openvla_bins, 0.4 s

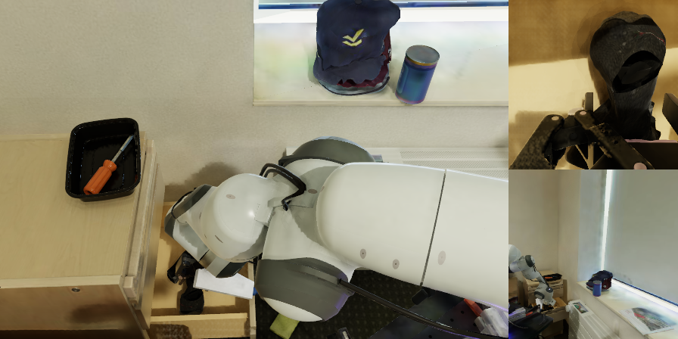R -151 287 1126, -48 62 62, -88 -31 -37, 69. Camera 741, 0 -66 -75

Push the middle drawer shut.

150 95 92 128 128 129 186
